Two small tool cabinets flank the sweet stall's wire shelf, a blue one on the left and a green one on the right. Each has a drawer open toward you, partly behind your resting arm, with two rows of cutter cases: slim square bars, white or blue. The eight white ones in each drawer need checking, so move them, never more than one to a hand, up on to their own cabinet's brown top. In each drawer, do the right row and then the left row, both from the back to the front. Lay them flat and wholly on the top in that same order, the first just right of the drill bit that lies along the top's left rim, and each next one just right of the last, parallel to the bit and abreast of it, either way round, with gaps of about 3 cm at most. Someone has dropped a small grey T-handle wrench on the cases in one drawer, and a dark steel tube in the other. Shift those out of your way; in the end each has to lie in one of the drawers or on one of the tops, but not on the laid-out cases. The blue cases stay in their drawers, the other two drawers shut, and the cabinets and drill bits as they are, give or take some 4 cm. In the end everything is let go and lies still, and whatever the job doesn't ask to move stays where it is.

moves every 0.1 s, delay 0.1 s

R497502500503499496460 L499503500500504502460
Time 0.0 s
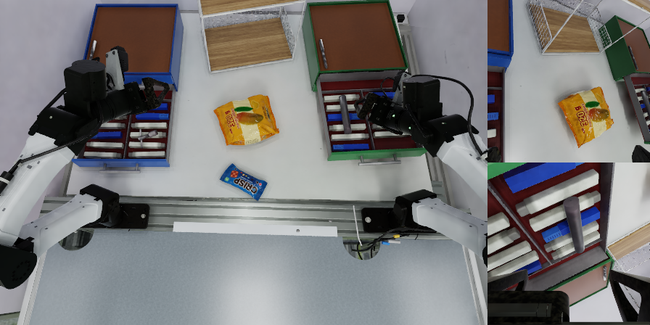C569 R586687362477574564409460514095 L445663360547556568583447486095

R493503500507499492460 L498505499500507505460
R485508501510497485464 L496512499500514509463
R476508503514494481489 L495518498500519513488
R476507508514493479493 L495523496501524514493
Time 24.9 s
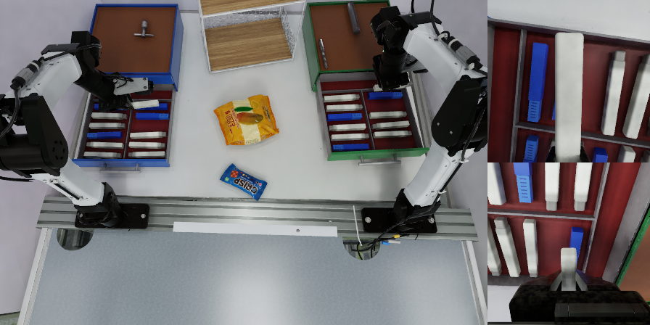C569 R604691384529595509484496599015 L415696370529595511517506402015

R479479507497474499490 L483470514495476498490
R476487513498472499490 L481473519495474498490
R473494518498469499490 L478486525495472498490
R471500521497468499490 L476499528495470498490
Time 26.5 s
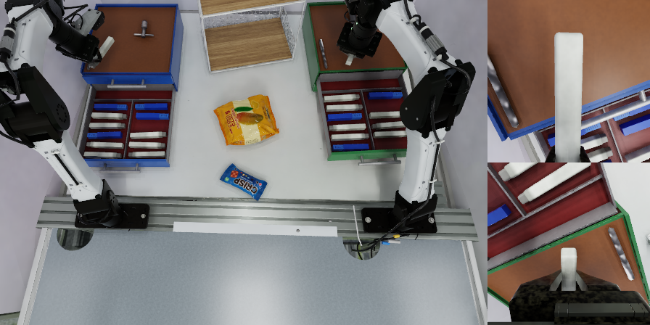C569 R578685408512595528408500538015 L392683400510595528594499467015

R470509516500466500490 L474519532502472500490
R475515512500467500490 L478526526501476500490
R480514507501474501490 L483525519501482501490
R483515506502479502490 L486526517502488501490
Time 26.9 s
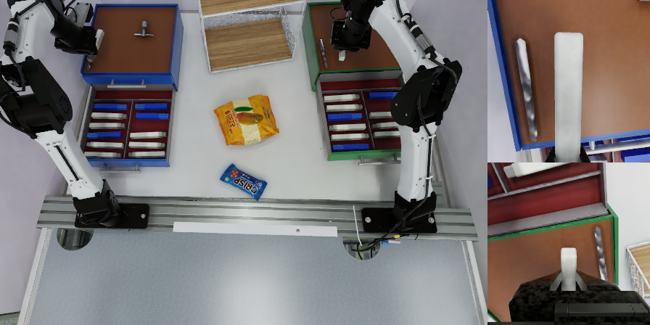C569 R573688413505596529401501513015 L388685407504595529600499491015

R486515505502483502490 L489525514502493501490
R487511505503486502490 L491526512502496501490
R489505506504488503490 L492527510502497501490
R490502507505490503490 L492527510
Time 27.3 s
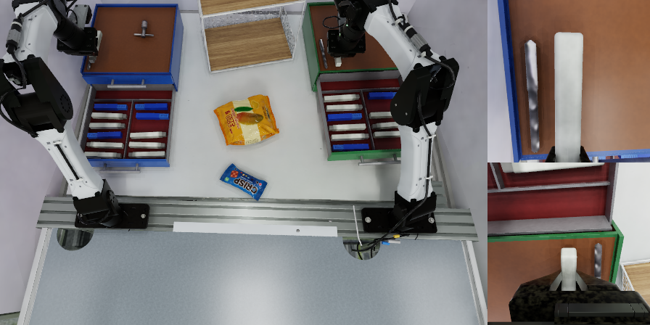C569 R571695413502596526400502500015 L387689408502595530600499497015

R491500506505491503490 L492524510
R491499505505493503490 L492521510
R492500504505494503490 L492521510
R493500502503495503490 L492522508
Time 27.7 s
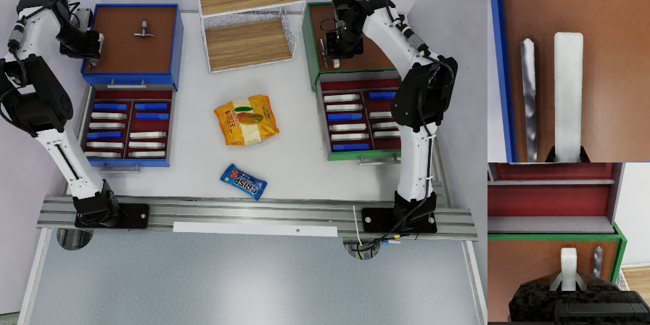C569 R570697414501596528400502495015 L387692409502595531600499498015

R493500501503495502490 L492520508
R493499500502495502490 L492516508
R493499500502495502490 L492515508
R494499499501496502490 L493515507
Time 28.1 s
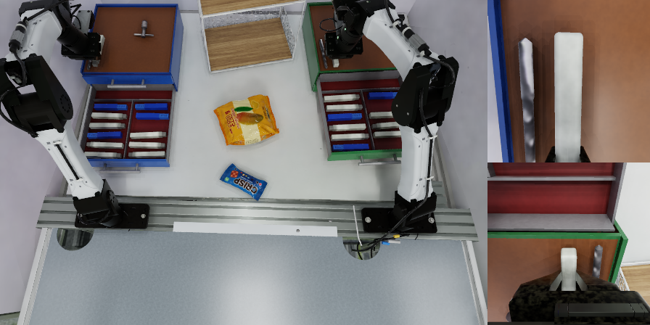C569 R570697415500595530400502495015 L387693409502595531600499498015

R494499499501496502490 L493515507
R495499498501496502490 L494514506
R496499498500497502490 L495510504
R496499498 L497505503
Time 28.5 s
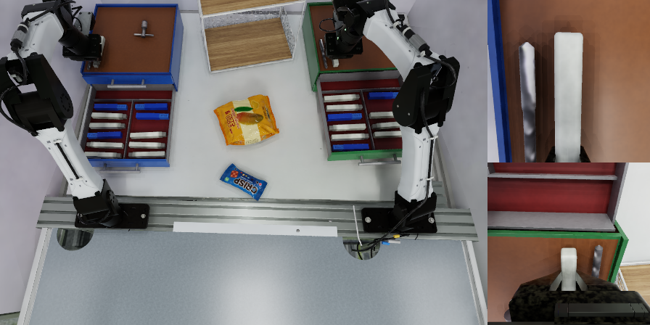C569 R569697415499595531400502492015 L385697410501595531600499499015

R497499499 L499499502
R498499499 L500497501
L501498500
L501498499
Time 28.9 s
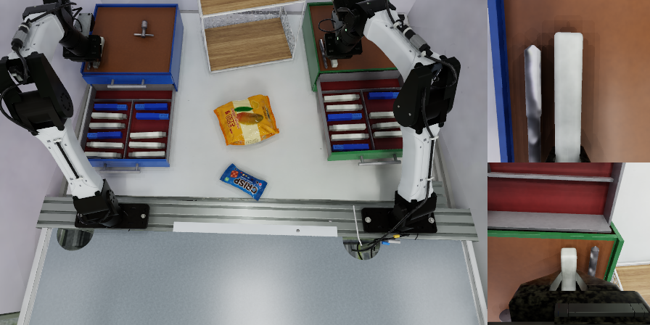C569 R568697415497595531400500491015 L385698411500595532600500500015

L501498499
L501498499
hold
hold
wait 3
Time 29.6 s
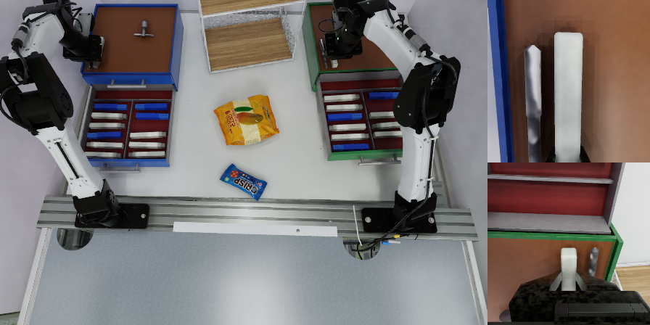C569 R569697414497595530400500491015 L385698411500595532600500500015

R500499502
R500499503
R500499503
R499499503
R499499503502500500514 L500498500500501500514
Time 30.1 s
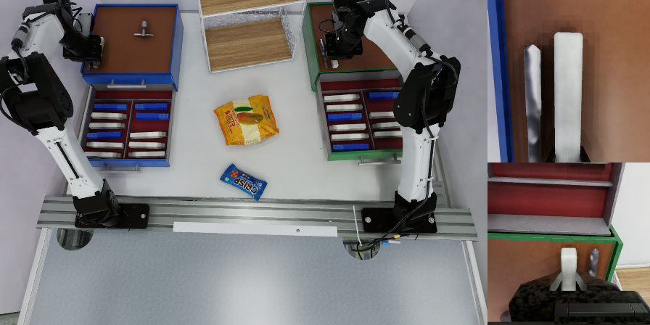C569 R569697414497596529400500491015 L385698411500595532600500500015

R499499503502500500508 L501499500500501500507
R499492503501500500506 L500491500500501500506
R499485502 L501483500
R500470501 L500468500
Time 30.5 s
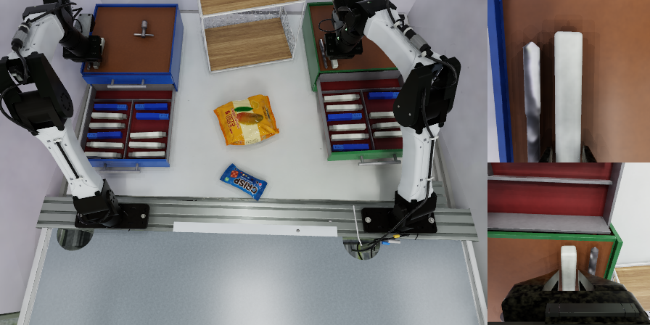C569 R569697414497595530400500491023 L385698410500595531600500500022

R501464497 L500455501
R505473490496506499500 L503460495500505501500
R508487484494511498500 L506473488498510501500
R514504475491518498500 L513491474496517501500
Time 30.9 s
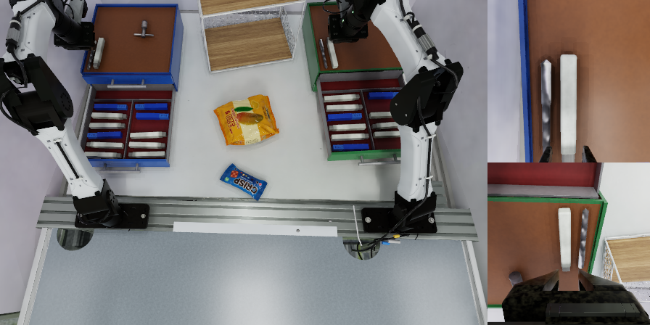C569 R567682418494593537400498491022 L384686412500594534600501499022

R518508473493523498500 L520494467497523501500
R521506471495525499500 L526493461500526500500
R523500469498526499500 L530489460502527500500
R519488478503521500500 L526490470504523500500
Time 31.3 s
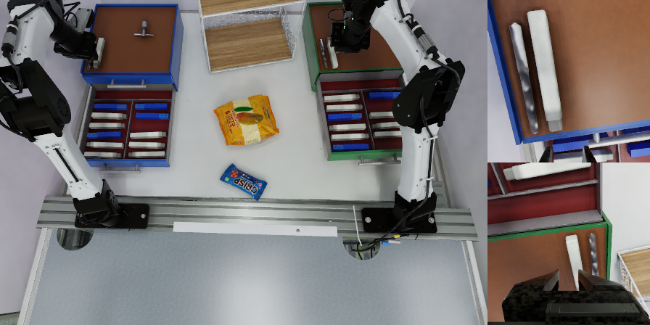C569 R572687410502596526401499511022 L388686401504596527599500483022

R519483482506522500500 L526492473505523500500
R521486481505522499500 L528496473504524500500
R520492482503520499500 L525500476503521500500
R523495480502521499500 L526498473503522500500
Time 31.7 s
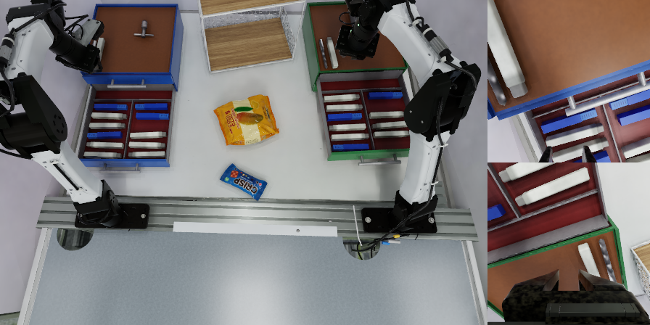C569 R575685405505596528404497528022 L393684391509596527594501467022

R524495479503522499500 L527496472504522500500
R523495480502520498500 L524498474503520500500
R524493479503521498500 L526497471503521499500
R526493479503523498500 L527498469503522499500
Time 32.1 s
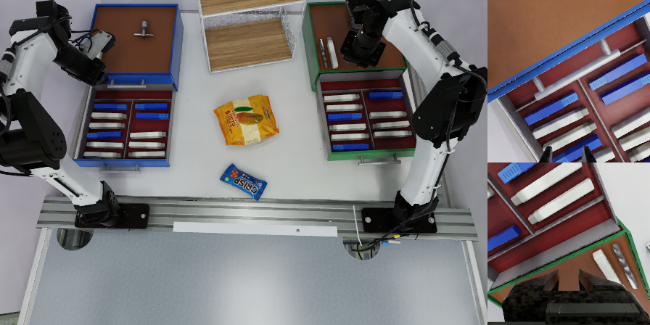C569 R580685399510596526411497546022 L400684381513596526586502450022

R526497478501521498500 L525501471502520499500
R528496477501522498500 L526501468502521499500
R529496476501523498500 L528500467501522499500
R528498476501521497500 L525503468500520498500
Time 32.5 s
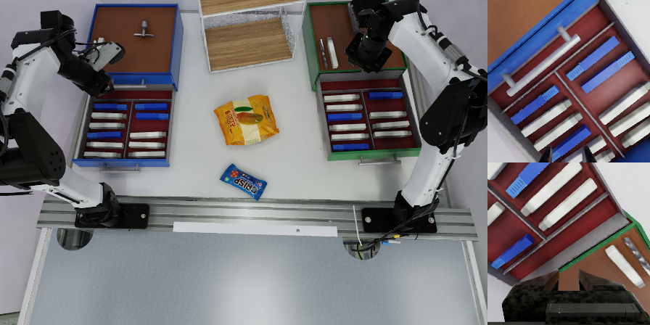C569 R583684395513596525419495559022 L405683374516595526578504438022

R529497473501522497500 L526505465500522498500
R531497471500524497500 L527508463499524498500
R528498475500520497500 L523509469498520499500
R530500472499523497500 L521516473499522499500
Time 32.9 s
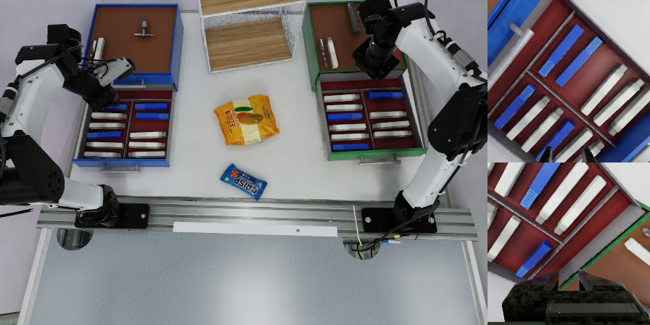C569 R588684388517596523433494574022 L412684363520595523564505423022

R531504469499524496500 L518525477499523498500
R534514464498527496500 L514540481499525498500
R535520463499528496500 L512545490501527498500
R529517471500523496500 L509534499503522498500
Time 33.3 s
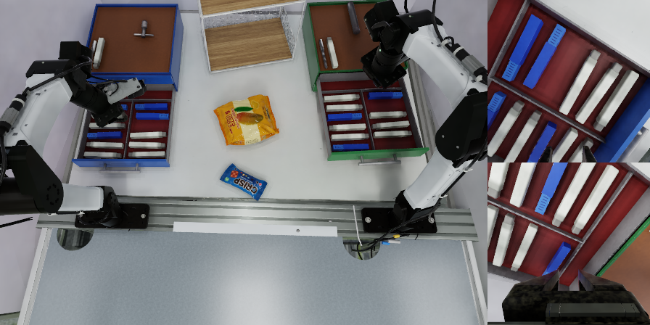C569 R593685383520596520447494585022 L415690356523596517551503414022

R526521477501521497500 L508533504503521498500
R523523482502520497500 L507532506503520498500
R523527481501519497500 L506535504501519498500
R520521484501515497500 L506529501500516497500
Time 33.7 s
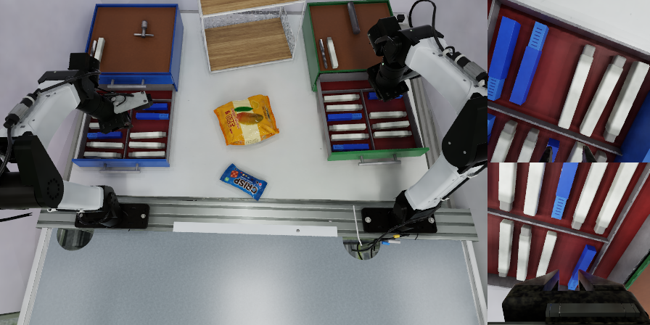C569 R599693375524596513467495594022 L416700355525596514533505406022

R517517487502514497500 L506524502501515497500
R516514489502513496500 L506521501501514497500
R516513488501513496500 L506521499500514497500
R516513488500512496500 L505521497499512497500
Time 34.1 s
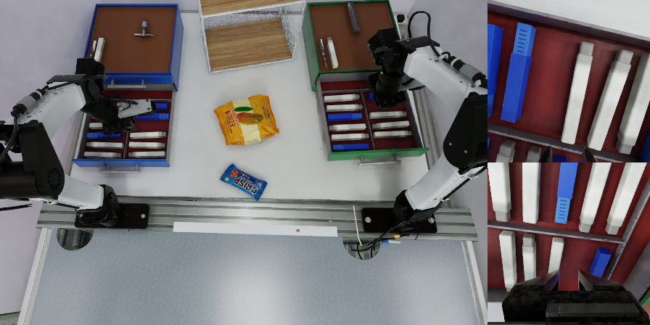C569 R601699373525596511479494598022 L416706356526596512521506403022

R515512488500511496500 L505519496499511497500
R515512487499510496500 L505517496499510497500
R514512487498509496500 L505516496498509497500
R514512488498509496500 L505516496498508497500
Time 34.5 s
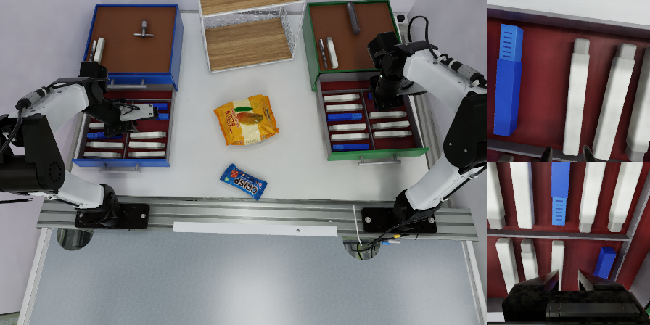C569 R602701372525596511487492599022 L416710357527596511513507401022

R513513488498508495500 L505516495497507497500
R513512487497506495500 L505514494497506497500
R513511487496504495500 L505511494497505496500
R512509488496503495500 L505509494497504496500
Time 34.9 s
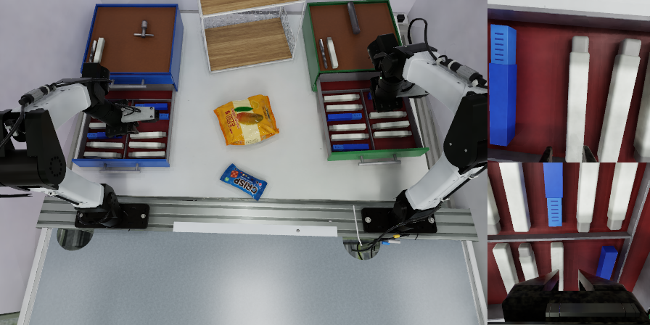C569 R603703372525596511493490599022 L416712357527596510509508401022

R512508487495502495500 L505508493497503496500
R512508487495502495500 L504508493497502497500
R512508487495502495500 L504508493497502497500
R511507488495502495500 L503507493497501497500
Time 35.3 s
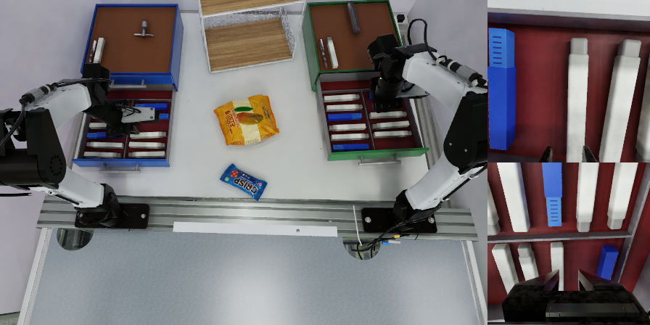C569 R603703372526596511494490599022 L417713357528596509507508401022

R508505491496501497500 L503504496498501498500
R505503495 L501501498
R502502496
R501501497
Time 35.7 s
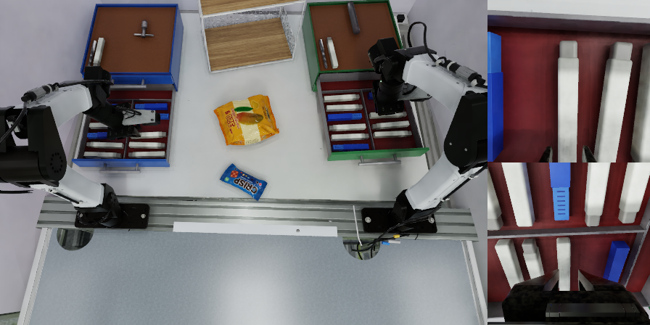C569 R605704370529595509495492600022 L417715356530595507506506400022

R499501498
hold
hold
hold
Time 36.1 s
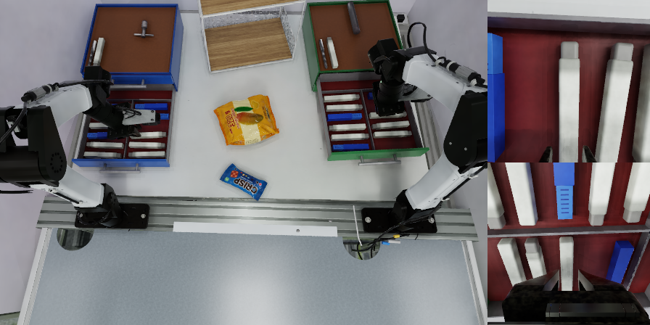C569 R606705370530595507495494600022 L417715356530595507506506400022

hold
R499503501500500500509 L500503501499500500505
R499506501499500500509 L500505501499500500505
R499508501498500500507 L500508501498500500500
R499510502 L500510502
R499508502499500500500 L500508502498500500500
